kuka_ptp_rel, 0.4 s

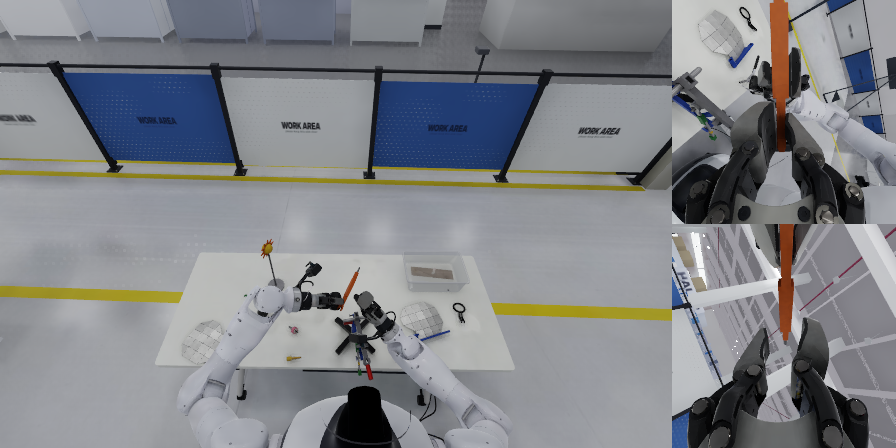R joints -53 -58 38 -90 -135 41 -15, 473 -23 388, 45 68 58, -41 -41 81, 31. L joints 38 -50 -61 -105 -19 17 -60, 445 38 406, 23 -91 -34, -41 -41 81, 8. Camera -101 44 1323, 70 2 -71, 3 -100 0

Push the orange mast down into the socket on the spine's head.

R: PTP_REL {A1 1.50, A2 -1.27, A3 0.15, A4 -0.62, A5 -0.53, A6 -3.47, A7 1.46}
R: GRIP(31.3)
L: PTP_REL {A1 0.08, A2 -0.04, A3 -0.02, A4 0.04, A5 -0.05, A6 -0.03, A7 -0.03}
L: GRIP(0.0)
